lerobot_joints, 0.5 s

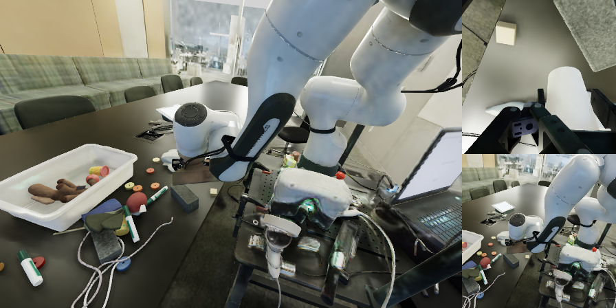R joints 87 41 -54 -148 10 166 89, 427 85 141, 22 -47 -86, 88 48 -4, 51. Camera 193 562 563, 17 -84 -52, -95 -28 15
{"j1.pos": 87.5, "j2.pos": 40.7, "j3.pos": -54.0, "j4.pos": -147.6, "j5.pos": 10.1, "j6.pos": 165.5, "j7.pos": 88.7, "grip.pos": 60}

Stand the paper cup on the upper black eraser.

{"j1.pos": 89.0, "j2.pos": 50.8, "j3.pos": -51.4, "j4.pos": -133.6, "j5.pos": 16.4, "j6.pos": 150.4, "j7.pos": 101.6, "grip.pos": 61}
